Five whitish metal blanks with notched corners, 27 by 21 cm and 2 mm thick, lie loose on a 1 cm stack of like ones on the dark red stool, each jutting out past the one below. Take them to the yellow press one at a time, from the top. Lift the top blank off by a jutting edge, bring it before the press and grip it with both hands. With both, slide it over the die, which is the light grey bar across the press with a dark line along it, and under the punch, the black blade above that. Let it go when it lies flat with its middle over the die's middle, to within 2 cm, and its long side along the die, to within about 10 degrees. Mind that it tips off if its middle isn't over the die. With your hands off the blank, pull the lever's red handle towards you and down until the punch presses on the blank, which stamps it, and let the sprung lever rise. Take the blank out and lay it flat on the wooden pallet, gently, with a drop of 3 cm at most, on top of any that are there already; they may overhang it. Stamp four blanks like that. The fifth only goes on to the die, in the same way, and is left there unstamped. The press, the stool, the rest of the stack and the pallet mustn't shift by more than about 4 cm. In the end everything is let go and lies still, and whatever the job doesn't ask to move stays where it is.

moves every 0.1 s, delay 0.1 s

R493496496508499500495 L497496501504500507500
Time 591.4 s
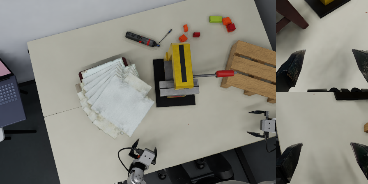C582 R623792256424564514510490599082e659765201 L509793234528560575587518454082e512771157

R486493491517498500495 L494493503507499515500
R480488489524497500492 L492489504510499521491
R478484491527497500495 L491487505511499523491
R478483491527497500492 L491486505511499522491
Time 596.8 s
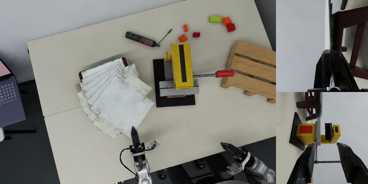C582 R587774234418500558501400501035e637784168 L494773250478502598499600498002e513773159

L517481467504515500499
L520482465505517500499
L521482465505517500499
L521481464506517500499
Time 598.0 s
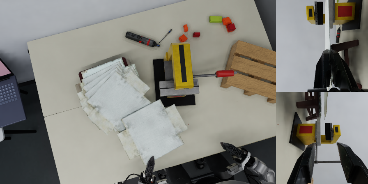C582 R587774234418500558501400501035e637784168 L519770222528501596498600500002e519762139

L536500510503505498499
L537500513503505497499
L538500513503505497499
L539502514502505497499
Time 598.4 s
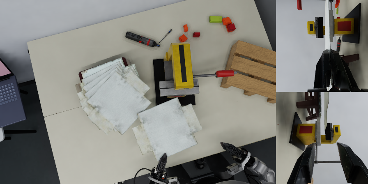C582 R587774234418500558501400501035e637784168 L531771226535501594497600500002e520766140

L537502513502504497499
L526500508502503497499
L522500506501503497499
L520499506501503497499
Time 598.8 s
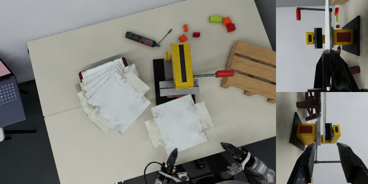C582 R587774234418500558501400501035e637784168 L541773230538502592497600500002e521771143

L521497506502503496499
L519497504503502496499
L515497503503502497499
L514496503502502497499
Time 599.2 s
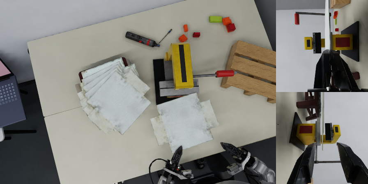C582 R587774234418500558501400501035e637784168 L546774232540501592497600500002e521774145

L513495502502502497499
L512495502503502496499
L512495502503502497499
L512495502503502497499
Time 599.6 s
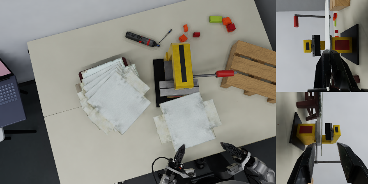C582 R587774234418500558501400501035e637784168 L549775233542502591497600500002e522776147

L509495501502501497499
L507493500503501496499
L505492499503501496499
L505493499503501497499
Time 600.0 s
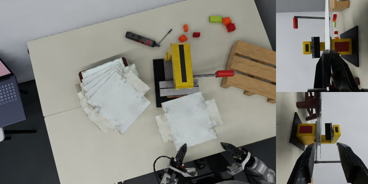C582 R587774234418500558501400501035e637784168 L550775234542502591497600499002e522777148

L504492499503501497499
L504492499503501497499
L504493499503501497499
L503495499502501497499
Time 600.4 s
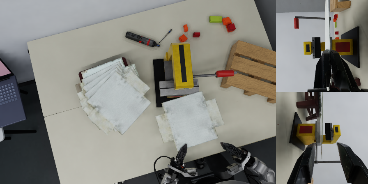C582 R587774234418500558501400501035e637784168 L550774234542500591498600501002e522777148

L502497499
hold
hold
hold
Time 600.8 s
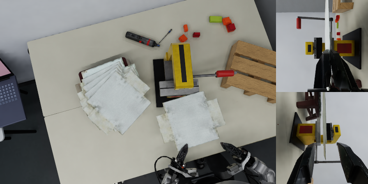C582 R587774234418500558501400501035e637784169 L551773233542499591500600502002e523777148

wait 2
R494499505500495500500
R488498510500491500500
R484497514500488501500
R484499515498489501500
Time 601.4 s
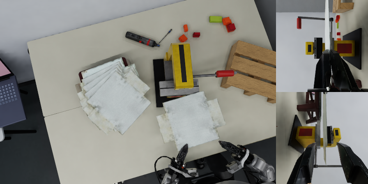C582 R584773237413500550500400500035e639786175 L551773233543498591500600502002e523777148

R483500514498493501492
R481501512498497501492
R484501509499500501492
R488502507500500499495
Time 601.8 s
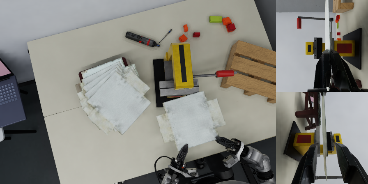C582 R578773241410499544502400502026e639788184 L551773233543498590500600502002e523777148

R494501504501500499474
R497500503501500499476
R499499502501501500490
R499498502
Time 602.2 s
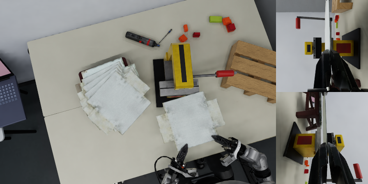C582 R576774242410501544500400502002e637789186 L551774233542500591500600501002e523777148

R499498502
R500498502
R497499511501502500499 L497499512501502500499
R495499521501504500499 L494500523501504500499
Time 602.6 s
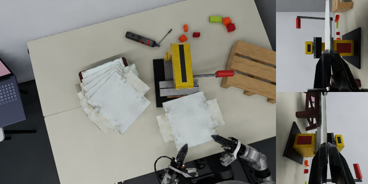C582 R576773243410500545501400501002e636790187 L550773234542498591500600502002e521778151

R492501529499506500499 L491502533499506500499
R491504532498507499499 L489505536497507499499
R491504533498507499499 L489505537497507499499
R491505534499507499499 L488506537497507499499
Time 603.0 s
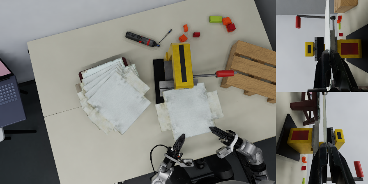C582 R573772253414499551501400500002e632791194 L547772247549497587499600503002e516778164

R490505534499507499499 L488506538498507499499
R490504534499507499499 L488505539498507499499
R493503522499504500499 L492504525498505499499
R493503522499504500499 L492503525498505499499
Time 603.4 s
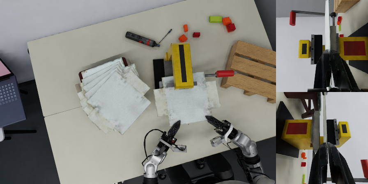C582 R570774264418501558500400502002e627791202 L543774260556498583500600502002e513776179

R492500527500505500499 L491501530499505499499
R493498524501505500499 L492498527500505500499
R494504518501504500499 L493505520499504499499
R495507515500504500499 L494508517499504500499
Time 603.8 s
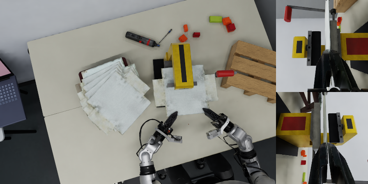C582 R568775271421501561500400502002e624791206 L541775268560499580500600501002e513772190

R496505513 L496506514
R497504508 L497505508
R499502504 L499502503
R500501503 L500502502
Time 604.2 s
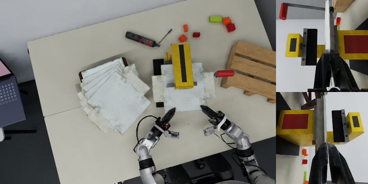C582 R567777274422500563501400501002e622791207 L540777271562498579500600502002e515770195

R499500502 L499501502
R497500502 L498501502
R496500502 L496501501
R495500502 L494501501
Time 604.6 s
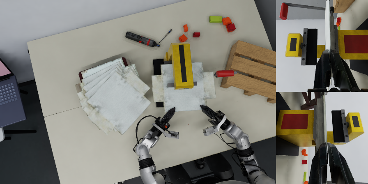C582 R566777274422500563501400501002e622790207 L540777271562498579501600503002e515770196

R495500502 L495501501
R496500502 L495501501
R497500502500500499524 L496500501499499501523
R498500502500500499524 L497500501499500501523
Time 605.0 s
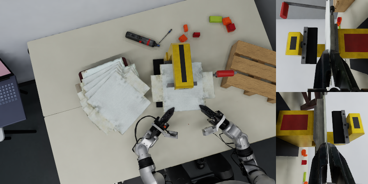C582 R566777274423500564501400502008e622790207 L539777271562496578503600504008e515770196

R498499501500499500516 L496502502498499502516
R497496500 L495504502497498503500
R497495500 L496505502497499504500
R498495499 L496502502498499502500
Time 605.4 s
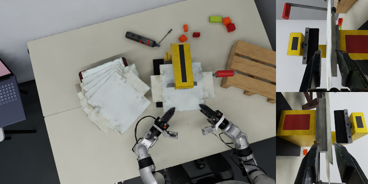C582 R565778275423501564500400502024e621791207 L539777271563496578502600503024e515769196

R499497499 L496502501
R505498486501500500506 L490502488499499501508
R511498473501500500506 L481501476500499501508
R517494466501500500508 L472497472501495500507
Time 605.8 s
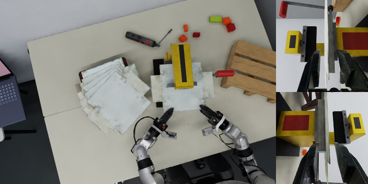C582 R567778271423502564500400502029e622791204 L535779268561500579500600500031e513769193

R518487467501500500505 L470493475502491499500
R513487476 L477492484502491499500
R514478490501502501500 L477490489503489499500
R517471500500503500500 L475491491502487499500
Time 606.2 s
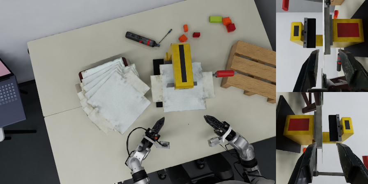C582 R572773262423500564500400501033e626792198 L527778261553499585500600501034e509770182

R521466504499504500500 L470493489501485500500
R519466511499505500500 L470492489502484500500
R517469518498505500500 L469492489502484500500
R516472523498505499500e506488532 L469493488502484500500
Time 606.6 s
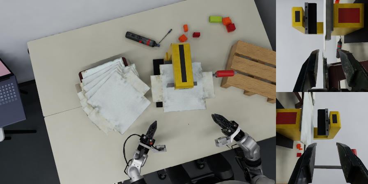C582 R577760265426499567501400500033e627791204 L517778256537500593500600500034e508770173

R515475528497505499509e507485533 L468492488502485500500
R513478532496505499509 L468493488502484500500
R512479534496505500505 L468493488502484500500
R513480534496505500505 L468494487501484501500
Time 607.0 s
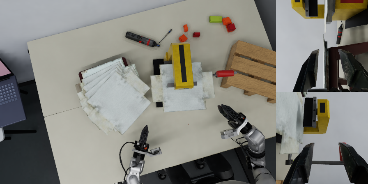C582 R580749274428500569500400500042e627785216 L507777252520499598501600501034e509770166

R514480535497505500500 L468494487501484501500
R513482533497505500500 L470495488501485501500
R511489524497505499500 L478495491501490500500
R509491520497504499500 L481497492501491500500
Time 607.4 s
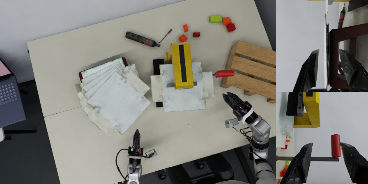C582 R583742284431501572500400501046e627778225 L498776249504498600500600502034e509769161

R509491519498504500500 L483499492500492500500
R509490519498504500500 L483499492500492500500
R509492516498503500500 L486500493500493500500
R508492513 L488500494500494500500
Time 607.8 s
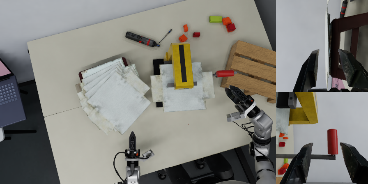C582 R584738289432502574500400502046e627774228 L493775247496498600499600502034e510769159

R507494511 L490500494500495500500
R507494510500503500500 L491501494500495500500
R507494509 L491501494500495500500
R507493509 L492502495500496499500
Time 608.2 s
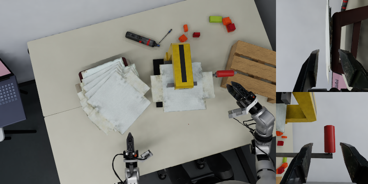C582 R585736291433502574500400503046e627771230 L491775246492498600499600502034e510769158

R507493510 L492502495499496499500
R506495507 L494503496499497499500
R505498505 L495502496
R504499503 L497502497
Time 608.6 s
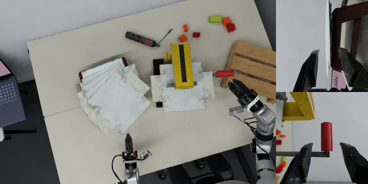C582 R585735293433502574500400503046e627770231 L489775245489498599499600501034e510769158

R505499503 L497502497
R504498503 L497503497
R504498503 L497503497
R504498502 L497502498
R503499502 L498501498
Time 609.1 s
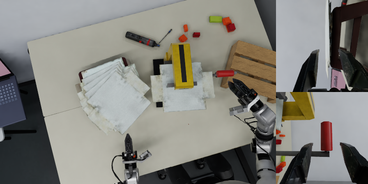C582 R586735293434502575500400503046e627770231 L489775245488499599499600501034e510769158

R503499501
hold
hold
hold
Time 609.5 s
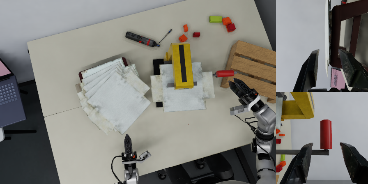C582 R586734294434502575500400503046e626768232 L488775244488499599499600501034e510769158

hold
R490499511
R480498522
R481501519
R483508516498500498500
R484506515
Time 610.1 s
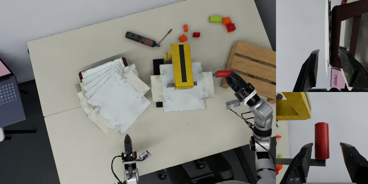C582 R582734300435502576501400503046e623765234 L488775244488499599499600501034e510769158

R484503513499499499493
R488504509499499499493
R493504504499499499460
R494502501500499500460
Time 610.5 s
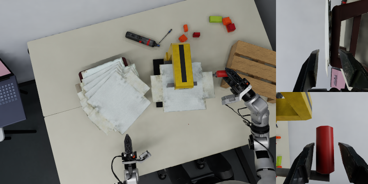C582 R579735304435504576500400504026e621763236 L488775244488499599499600501034e510769158

R495500499501499500474
R496498498501499500477
R496498498501499500477
R496498498501499500477
R496502484
R497506469
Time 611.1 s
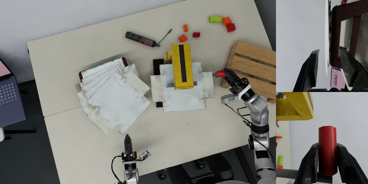C582 R579735303435503576500400504024e622764235 L488775244488499599499600501034e510769158

R497505471
R497509469
R498513467
R498517459
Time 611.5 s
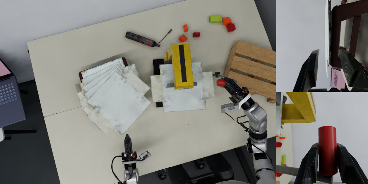C582 R579738293435502576500400503024e623772231 L488775244488499599499600501034e510769158

R497512472
R497515473
R497520471
R498525464
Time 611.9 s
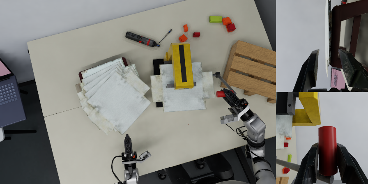C582 R580744283435502576500400503024e624780224 L488775244488499599499600501034e510769158

R497517475
R497520478
R497525477
R497532471
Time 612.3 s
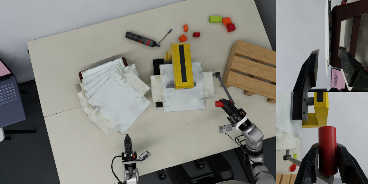C582 R580751275435502576501400503024e625786215 L488775244488499599499600501034e510769158

R496523480e508511474
R496525482e509508473
R496529482
R497534481
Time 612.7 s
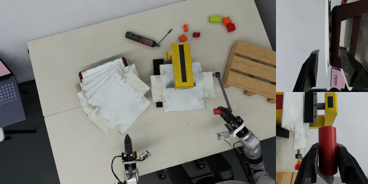C582 R581760269436502576501400502024e628790205 L488775244488499599499600501034e510769158

R496525486
R496521489
R496521490
R496522490
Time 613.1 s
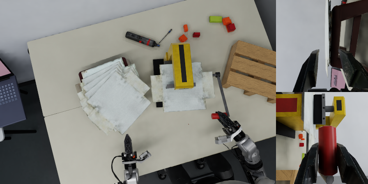C582 R581767266436501576501400502024e630792197 L488775244488499599499600501034e510769158

R496519491
R496517493
R496514493
R496514494498498500490
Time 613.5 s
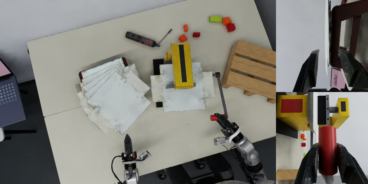C582 R581771264436500577501400500024e631792194 L488775244488499599499600501034e510769158

R497515494497498499490
R496516494497498499490
R497516494497498499490
R497514495497499499490
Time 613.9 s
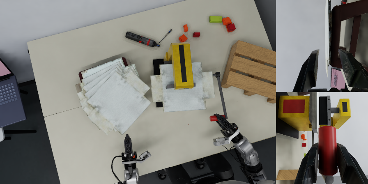C582 R581772264435498576501400499024e631792193 L488775244488499599499600501034e510769158

R498514495496499499490
R498514496495499499490
R498514496494499499490
R498514496494499499490
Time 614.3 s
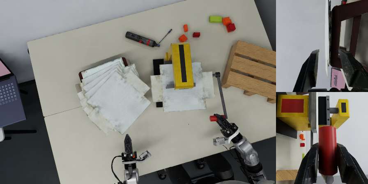C582 R581772264435497576501400497024e631792192 L488775244488499599499600501034e510769158

R499514496495499499490
R498512496495499499490
R498510497496499499490
R498510497495499499490
R498511497496499499490
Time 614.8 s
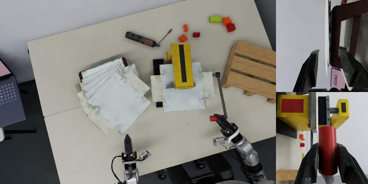C582 R581772264435497576501400497024e631792192 L488775244488499599499600501034e510769158

R498510497496499499490
R498510497496499499490
R498510497496499499490
R498510497495499499490
R498510497495499499490
R498510497495499499490
R498510497496499499490
R498513496496499499490
R498516496496499499490
R498516496496499499490
R498515496495499499490
R498514495494499499490
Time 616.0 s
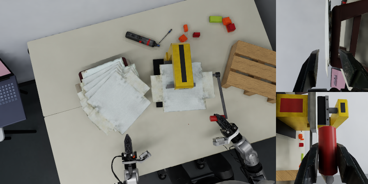C582 R581772264436495576501400495024e631792192 L488775244488499599499600501034e510769158

R498513495494499498490
R498514495494499498490
R498515496494499498490
R498516496494499498490
R498516496494499498490
R498515496494499498490
R498515495494499498490
R498515495494499498490
R498515496494499498490
R498516496494499498490
R498497500494499498490
R498477504494499498490
R498461513494499498490
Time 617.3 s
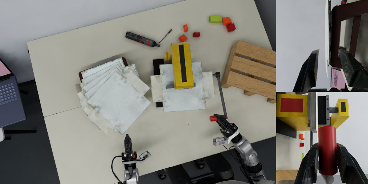C582 R581771264436500577501400500024e630791196 L488775244488499599499600501034e510769158

R498447521
R497448528
R497452532497499499490
R497457537
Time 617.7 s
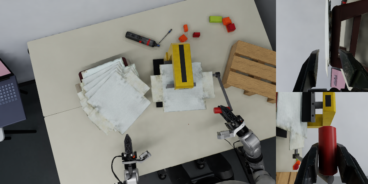C582 R580752275436501577500400502024e626786213 L488775244488499599499600501034e510769158

R496461540
R495468539
R495474538
R495485523501497500526
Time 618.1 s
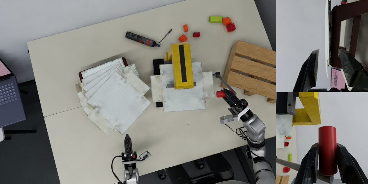C582 R580740289436503577500400504024e624776227 L488775244488499599499600501034e510769158

R496493509501497500526
R497496500501498500521
R499492498
R499492498
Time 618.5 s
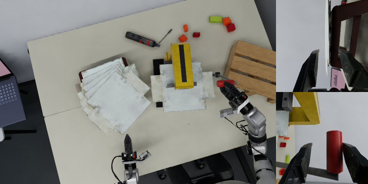C582 R579740292435505576498400505048e624773230 L488775244488499599499600501034e510769158

R499492498
R499493498
R506499486
R513506474
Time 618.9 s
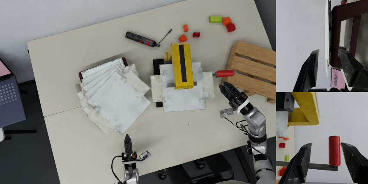C582 R578740290434505575498400504048e624774228 L488775244488499599499600501034e510769158

R519509466502500502500
R514502476502500502500
R506505475502499502500
R502513472501499502500
